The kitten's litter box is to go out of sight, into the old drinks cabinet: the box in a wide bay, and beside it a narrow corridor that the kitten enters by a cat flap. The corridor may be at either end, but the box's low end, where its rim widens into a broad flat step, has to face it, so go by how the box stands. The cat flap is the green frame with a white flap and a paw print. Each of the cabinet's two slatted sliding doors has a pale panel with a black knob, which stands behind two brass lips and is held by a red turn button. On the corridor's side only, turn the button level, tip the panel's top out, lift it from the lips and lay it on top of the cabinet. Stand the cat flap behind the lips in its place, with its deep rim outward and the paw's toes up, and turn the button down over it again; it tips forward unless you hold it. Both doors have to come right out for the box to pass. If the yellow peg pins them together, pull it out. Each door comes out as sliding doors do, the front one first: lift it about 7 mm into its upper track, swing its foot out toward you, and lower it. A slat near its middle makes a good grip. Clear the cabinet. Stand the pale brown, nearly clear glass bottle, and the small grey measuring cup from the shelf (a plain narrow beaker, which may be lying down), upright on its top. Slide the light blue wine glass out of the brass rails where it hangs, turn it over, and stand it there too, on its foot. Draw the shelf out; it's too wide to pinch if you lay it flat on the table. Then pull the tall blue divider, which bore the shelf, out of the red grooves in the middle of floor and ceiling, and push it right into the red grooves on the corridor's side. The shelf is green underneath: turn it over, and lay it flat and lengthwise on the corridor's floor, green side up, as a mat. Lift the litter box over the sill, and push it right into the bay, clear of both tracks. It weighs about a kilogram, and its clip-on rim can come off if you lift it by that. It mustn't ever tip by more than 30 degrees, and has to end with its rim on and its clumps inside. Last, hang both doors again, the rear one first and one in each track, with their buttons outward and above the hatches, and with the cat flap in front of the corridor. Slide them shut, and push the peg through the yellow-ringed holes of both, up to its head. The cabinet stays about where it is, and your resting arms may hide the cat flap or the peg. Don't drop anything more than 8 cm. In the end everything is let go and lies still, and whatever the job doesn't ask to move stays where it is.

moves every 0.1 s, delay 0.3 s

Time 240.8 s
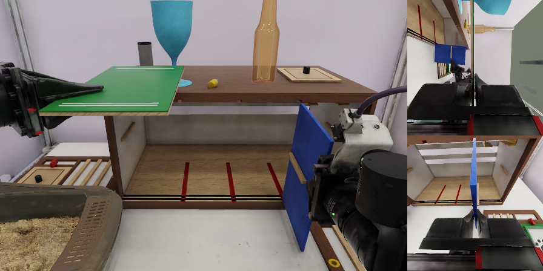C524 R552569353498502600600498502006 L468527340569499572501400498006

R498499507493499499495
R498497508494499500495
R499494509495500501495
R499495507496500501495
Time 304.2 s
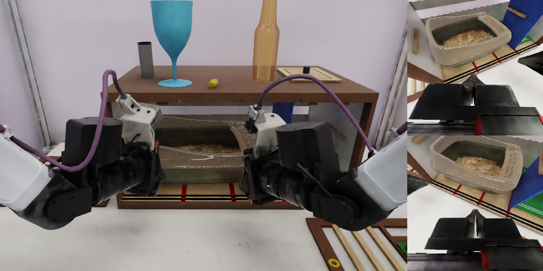C524 R524582373457528586589496546000 L482579372540521589591502459000

hold
hold
hold
hold
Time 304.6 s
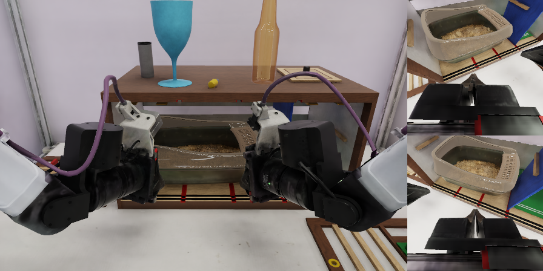C524 R524580373458525587590497544000 L482581370540524589591502459000

hold
hold
R513508495493504496514 L493503496495494502514
R526514490486508494507 L486507492489489504507
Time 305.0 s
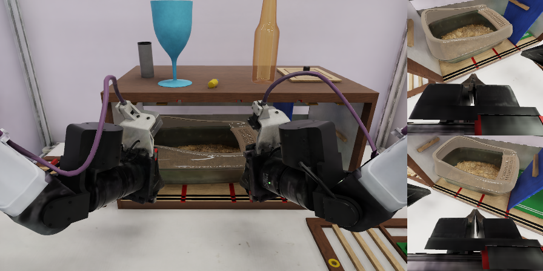C524 R524580373458524587590498544000 L482581370539524589591502459000

R540511486482513493509 L480505487485484505510
R549506485480516492500 L479500486484481505500
R545506488482515493500 L483496490486483504500
R545506488481516492508 L482496488485482505507
R546506486480516492507 L479499486484482506507
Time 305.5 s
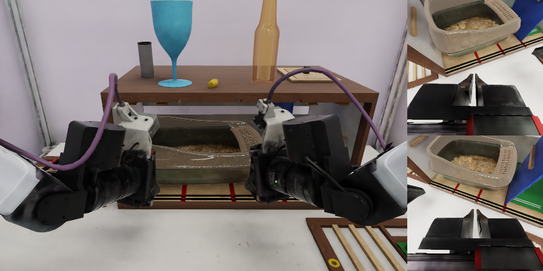C524 R529580370463532587592499540008 L478582367531532590594501467008

R541506487482514492505 L481499486485484505505
R545503485481515493507 L478497484484485505509
R546502482479514493507 L475496482483486506509
R540503483481512493505 L478496484484488506506
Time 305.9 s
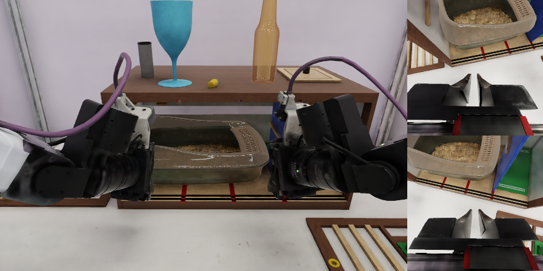C524 R541579367476546586596500527016 L475579364517543589598501481017

R541504478479510494505 L469493488486492505500
R540507471477507494505 L460493492486496503500
R535507473478505495500 L461493495488498502500
R533507472478502497500 L462490499490502501500
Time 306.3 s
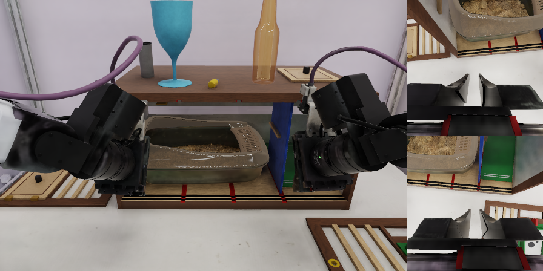C524 R553578365489558581599499514023 L470578361506555583600502491026

R528508470478499498500 L467491501491508501500
R528509470478497499500 L465493503492509501500
R528508469479496498500 L462492503492508500500
R527508469479495499500 L465491503493509500500
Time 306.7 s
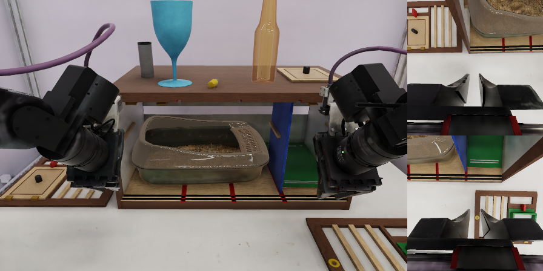C524 R564579359497571570600498506027 L457576360500562578600502498026

R526508469479494499500 L464490503493509500500
R519505475484494499500 L476491502495509500500
R518505475484494499500 L476492503495509500500
R519507475483494499500 L475493504494508500500
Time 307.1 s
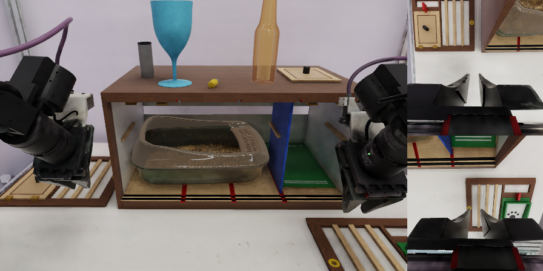C524 R573582352498582557600499504027 L442576362499568573600503499026

R524507474482495500500 L464494507493505500500
R522506478484496500500 L470495506494504500500
R520508478483496500500 L476499512492505499500
R519509479483496500500 L478502519490504499500
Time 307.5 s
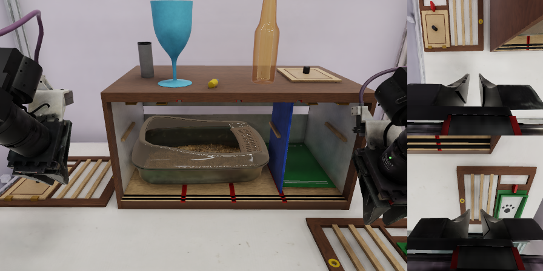C524 R580584347499588547600499505027 L432574363499571571600503499026

R523510480481498500500 L473503528488502499500
R519508482484498501500 L478503522491502499500
R512514488484498501500 L487506524490502498500
R507521494483498502500 L495508528488502498500
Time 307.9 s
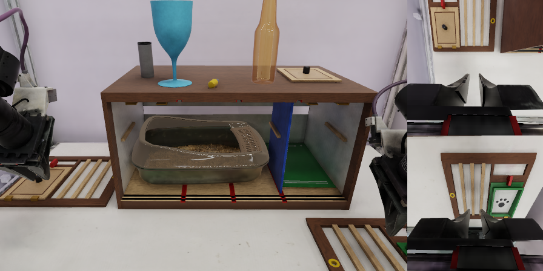C524 R588587343500593536600498504027 L421574368497576565600503501026

R506527498482499502500 L497509537487501498500
R504527499483499502500 L499514540485501498500
R502521501487499501500 L500516536484501498500
R500515503490499501500 L503515533484501498500
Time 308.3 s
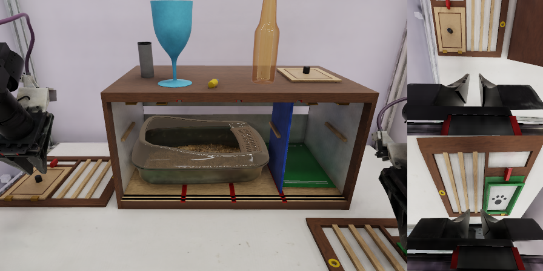C524 R593593340501597523600498503027 L416577377496582557600503502026

R500508503493499501500 L503515533484501498500
R501503501494500501500 L504515531484500498500
R501499498496499500500 L503516532484500498500
R501497497496499500500 L503513517486500499500
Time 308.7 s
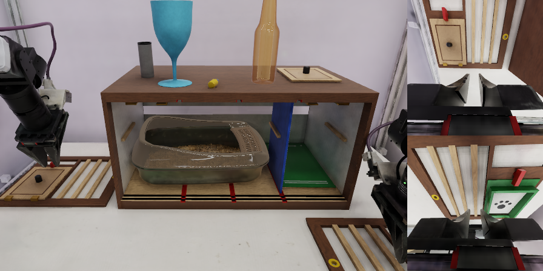C524 R593601341500599511600500503027 L415582392497588547600503501026

R501498496496499500500 L503519509485500499500
R500498495495499501500 L504522501484500499500
R500498494495500501500 L503523506485500499500
R500499493495500501500 L503525505485500498500
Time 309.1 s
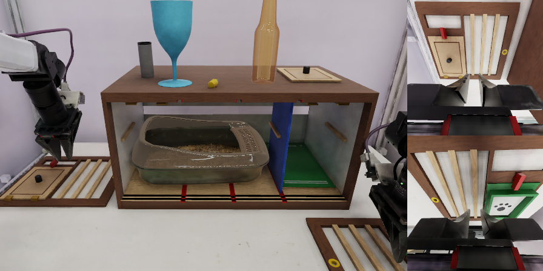C524 R593601342500599510600500503027 L415586405498592539600502500026

R500500493496499500500 L504521498486500498500
R499500495 L504515496488500498500
R500500498 L504510494491500499500
L504508496493500499500
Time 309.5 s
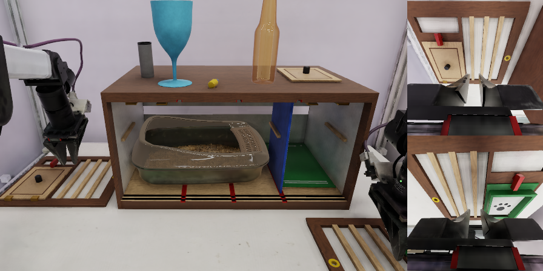C524 R593601342499600508600500503027 L415592411498595530600502500026

L504510496493500499500
L504511497493500499500
L503512498493500499500
L503512496493500499500
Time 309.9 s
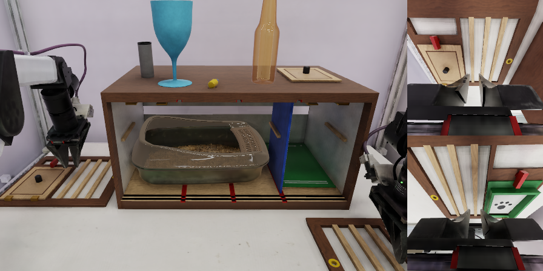C524 R593601341499600506600501504027 L415595412498597526600502500026

L504508494494500499500
L504506491494500499500
L504503491495500499500
L504503492495500499500
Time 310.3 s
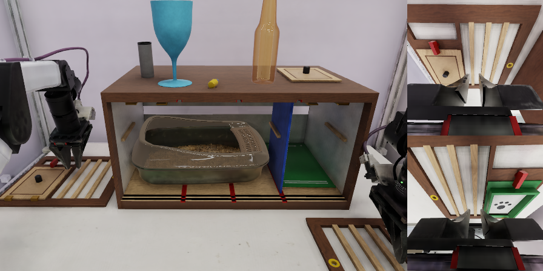C524 R593601341499600506600500504027 L414597414498597525600502500026

L504503492495500499500
L504503493495500499500
L503504493496500499500
L503504494497500499500
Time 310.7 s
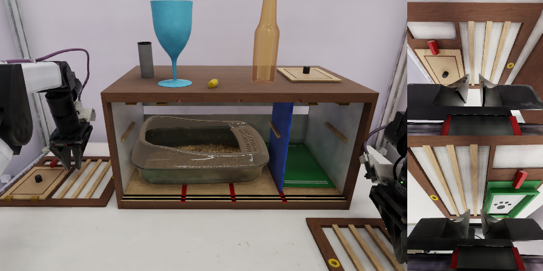C524 R593601341500600506600500504027 L414598414498597524600502500026

L501503495
L501502497
L500502497
L500502498
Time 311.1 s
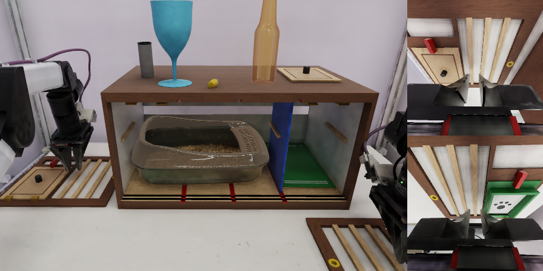C524 R593601341500600506600500504027 L415598413498598521600502500026

L500502498
hold
hold
L499495504
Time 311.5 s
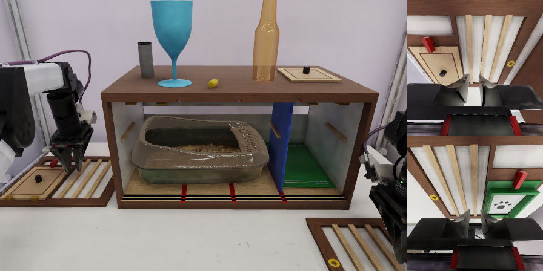C524 R593601341500600506600500504027 L415599412498598520600502500026

L499494505
L499495505
R500506505503501500500 L497498510505501500500
R500512510505502500500 L495502515508501500500
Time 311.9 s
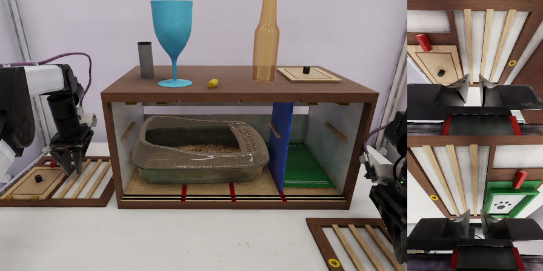C524 R593601341500600506600500504027 L415600411499598518600502500026

R500511510504501500500 L494505513507501499500
R499510505 L495508507504501499500
R499508500 L496500505503502499500
R499506498 L496496505504502499500
R499512499501501501500 L496495503503501499500
R499518501502501501500 L496495503503501499500
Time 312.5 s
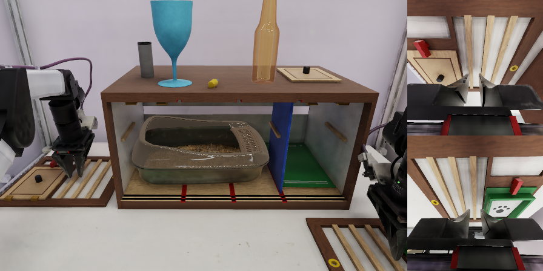C524 R594602344500600510600500504027 L415603413498598520600502500026

R499522498500501501500 L496500505503501499500
R498522496 L496506507504501499500
R498515496 L497513503502501499500
R498509497 L498517498500501499500
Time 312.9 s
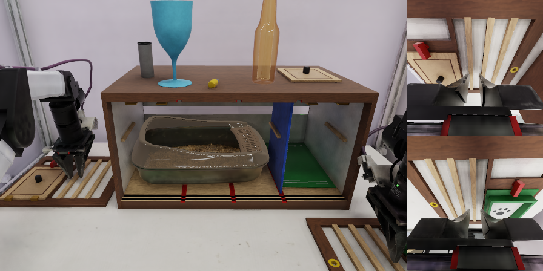C524 R594605344500599510600499504027 L415604413498598521600502500026

R498505500 L498510498
R498503500 L497505500
R498503498500501501473 L497505500
R498503497499501501473 L497505500
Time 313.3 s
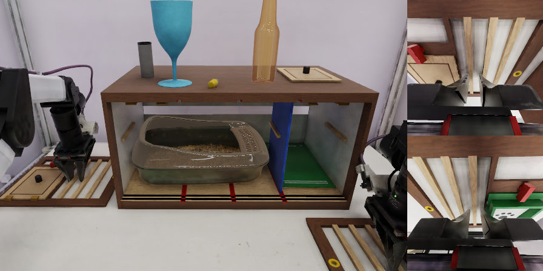C524 R594609343500600510600500504027 L415607413498598521600502500026

R498502498499501501483 L497505500
R499502498499500500491 L498505500
R499502498499500500490 L498504500
R499502498499501500490 L498504500
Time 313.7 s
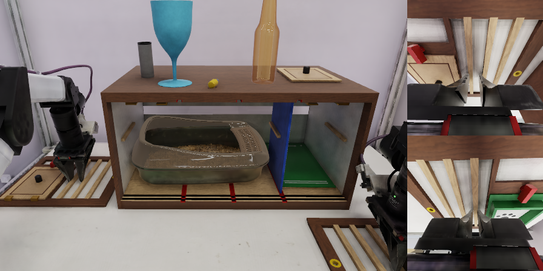C524 R594609344500599511600500503011 L415607413499598522600502500026

R500502498 L498504500500501500474
R500502498 L498504500500500500474
R500502498 L498504500499500500484
R500501498 L498504499499500501490
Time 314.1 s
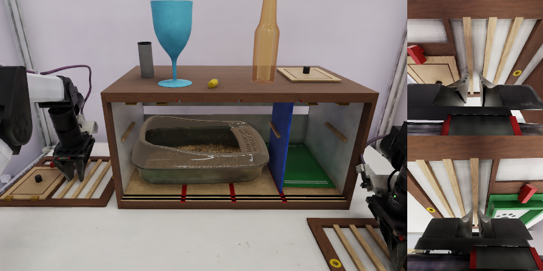C524 R594609344500599511600500503011 L415607414500597523600501499021

R500501498 L499504499499500501490
R500501498 L499504499499500501490
R500501498 L499504499
R500501498 L499504499
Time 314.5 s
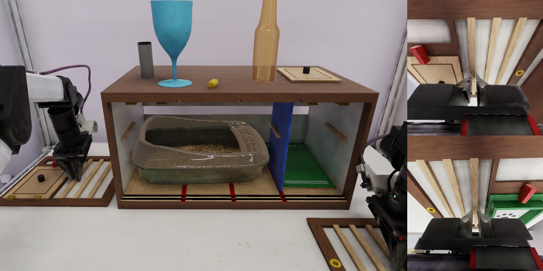C524 R594609344500599511600500503011 L415607414500597523600500498011

R499491494500500501490 L499504499
R498482489 L499504499
R498471489504499501490 L499493500502500500490
R497460492508499501490 L499483500505500501490
R497453502515499501490 L499472500509500501490
R497451511521499500490 L498461501511500501490
R495455517525499500490 L498449501516500501490
R493458519528499500490 L498437504521499501490
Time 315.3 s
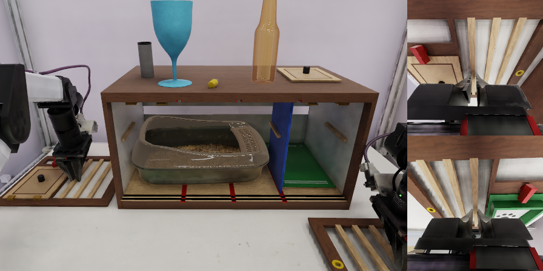C524 R593605340499599512600501503011 L415607414500597525600500498011

R492461520528499500490 L499426498528500501490
R492462523529499499490 L499419496533500502490
R493468523524498499490 L500427504530500501490
R494470523521497499490 L501434511528501501490
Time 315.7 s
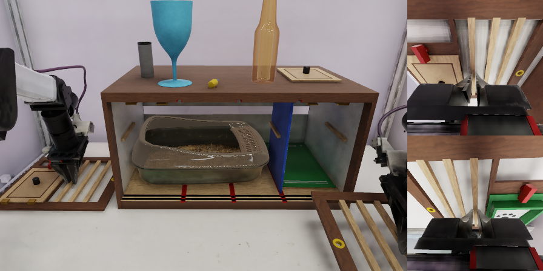C524 R591595342499595531600501501011 L414605408499596529600501499011

R495469524522497499490 L502441510528501500490
R494465525525497498490 L504448493526502499490
R493461526528497498490 L505445481525502499490
R492456529531498498490 L504434484529502499490
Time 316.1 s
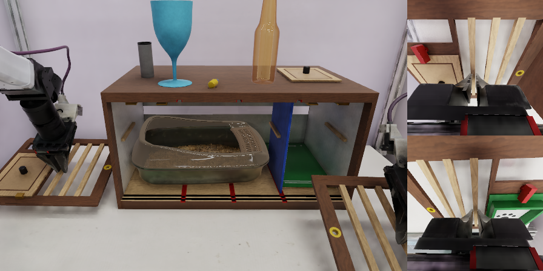C524 R590590343499590545600501500011 L413593403497589546600504500011

R493454531532498498490 L503429490533502500490
R495455531531499498490 L504434493532503500490
R496454532532499497490 L505440488531503500490
R496452533533500497490 L505445485531504500490
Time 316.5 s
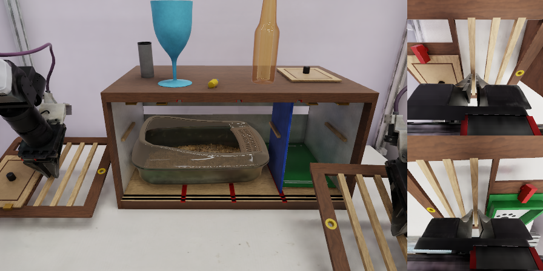C524 R587586345499582558600501500011 L413588391497583556600503501011

R495452533533500496490 L506449485530504500490
R494452534534500497490 L506450483530505500490
R493452535535501497490 L507450483531505500490
R494452535535501497490 L507453482530506500490
